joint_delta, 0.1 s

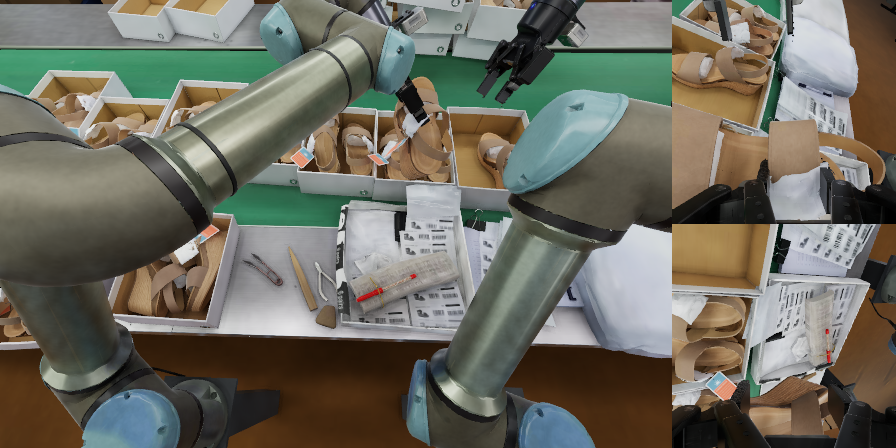R joints 72 -51 38 -41 -74 -115, 614 -301 332, -46 44 -77, -88 -14 45, 66. L joints 54 -62 70 -108 -132 -142, 558 -149 326, -28 -62 -73, -91 -7 41, 40. Camera 75 0 770, 47 3 -88, 3 -100 -1

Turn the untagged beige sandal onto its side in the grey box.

R528565420471339531499 L514455518575540690461
